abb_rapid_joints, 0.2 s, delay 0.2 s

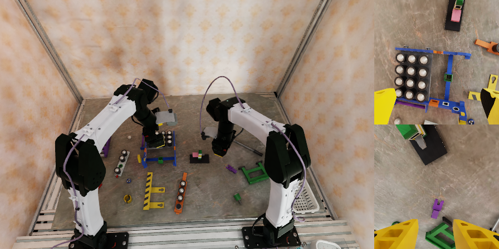R joints 24 111 92 -75 0 -35, 316 -164 111, -8 -4 -100, 85 -52 -5, 36. L joints -20 112 106 -72 19 57, 361 90 182, 6 -38 -92, -99 -13 -1, 92. Camera -119 16 833, 62 -4 -78, -5 -100 2
T_ROB_R: MoveAbsJ [23.7,111.4,91.5,-75.0,0.0,-34.8], vmax, fine, tool0;
T_ROB_R: g_MoveTo 35.8;
T_ROB_L: MoveAbsJ [-20.1,112.0,105.8,-71.7,19.2,57.4], vmax, fine, tool0;
T_ROB_L: g_MoveTo 92.3;

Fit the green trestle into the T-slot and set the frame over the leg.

T_ROB_R: MoveAbsJ [19.4,104.2,83.9,-72.1,0.4,-26.9], vmax, fine, tool0;
T_ROB_R: g_MoveTo 36.4;
T_ROB_L: MoveAbsJ [-11.7,122.8,110.6,-76.3,33.2,70.1], vmax, fine, tool0;
T_ROB_L: g_MoveTo 92.9;
